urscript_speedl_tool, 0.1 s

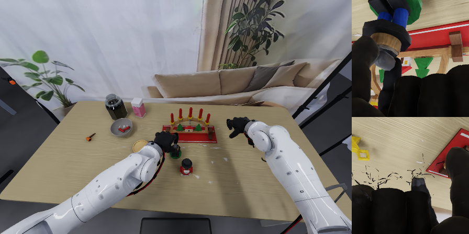R 297 599 432, -44 90 7, -21 -3 -98, 37, tips 5 -124 206, 16 -164 197, -4 -128 129, 4 -129 100, 23 -132 101. L -8 599 349, 64 77 0, -1 1 100, 20, tips -11 146 193, -1 166 184, -21 138 96, -6 135 87, 11 128 81. Camera 708, -1 74 68, 100 1 0

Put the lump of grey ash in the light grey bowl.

speedl(in_tool([0.123, -0.116, -0.039, 0.07, 0.24, 0.17]), a=5) # right
rq_move(161) # right
set_thumb([0.000, 0.000, 0.000]) # right
set_index([0.000, 0.000, 0.000]) # right
set_middle([0.000, 0.000, 0.000]) # right
set_ring([0.000, 0.000, 0.000]) # right
set_little([0.000, 0.000, 0.000]) # right
speedl(in_tool([0.004, -0.003, 0.002, 0.00, 0.00, 0.00]), a=5) # left
rq_move(255) # left
set_thumb([0.000, 0.000, 0.000]) # left
set_index([0.000, 0.000, 0.000]) # left
set_middle([0.000, 0.000, 0.000]) # left
set_ring([0.000, 0.000, 0.000]) # left
set_little([0.000, 0.000, 0.000]) # left
